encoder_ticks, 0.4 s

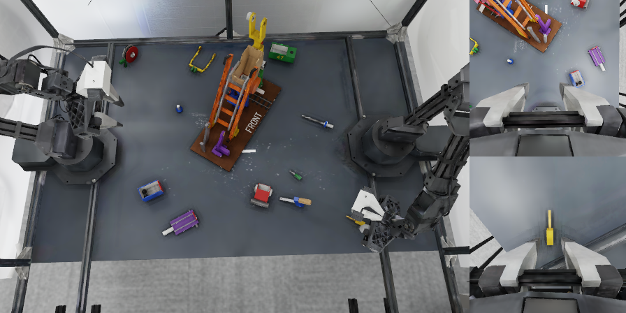R joints 79 3 48 -20 46 126, -234 -382 28, 13 22 -97, 87 -50 0, 33. L joints -1 -49 34 4 76 -2, 3 265 298, 1 -50 -87, -100 -2 -1, 48. Camera -319 -13 968, 30 1 -95, -2 -100 -1
2948,2084,2590,1819,2567,3484,33,2041,1485,2433,2091,2915,2021,48

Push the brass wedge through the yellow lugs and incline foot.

2941,2105,2597,1808,2538,3490,32,2041,1485,2433,2091,2915,2021,48
